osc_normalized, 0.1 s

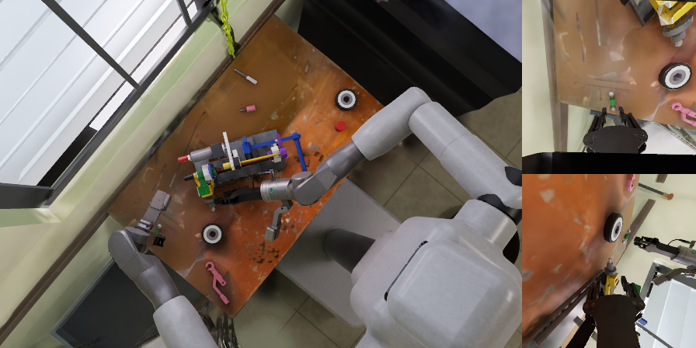R 452 126 61, 63 61 -49, 10 56 82, 48. L 541 330 58, 5 -2 -100, -96 -28 -4, 29. Camera 368 78 1330, 3 -6 -100, -78 -62 1

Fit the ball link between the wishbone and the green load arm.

[0.000, 0.000, 0.000, 0.000, 0.000, 0.000, -0.33, 0.003, 0.021, -0.004, 0.010, 0.019, 0.021, 0.18]
